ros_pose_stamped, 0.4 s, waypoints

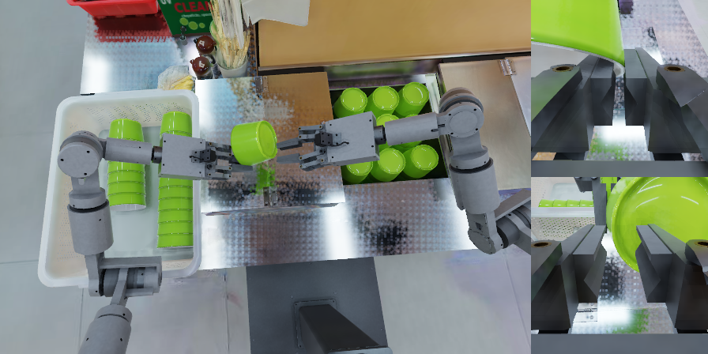R 466 133 312, 8 84 -53, 100 -6 5, 20. L 461 227 253, -3 -87 -49, -100 5 -4, 5. Camera 245 192 950, 25 -2 -97, -7 -100 0
right_pose: {position: {x: 0.4664, y: 0.1332, z: 0.3121}, orientation: {x: -0.629, y: -0.608, z: -0.367, w: 0.316}}
right_gripper: {position: 0.0202}
left_pose: {position: {x: 0.4609, y: 0.2269, z: 0.2527}, orientation: {x: 0.588, y: -0.633, z: 0.359, w: 0.354}}
left_gripper: {position: 0.0054}

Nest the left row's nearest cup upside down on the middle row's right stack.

right_pose: {position: {x: 0.4639, y: 0.1598, z: 0.2965}, orientation: {x: -0.625, y: -0.612, z: -0.363, w: 0.322}}
right_gripper: {position: 0.0216}
left_pose: {position: {x: 0.4609, y: 0.2270, z: 0.2525}, orientation: {x: 0.588, y: -0.632, z: 0.359, w: 0.354}}
left_gripper: {position: 0.0000}
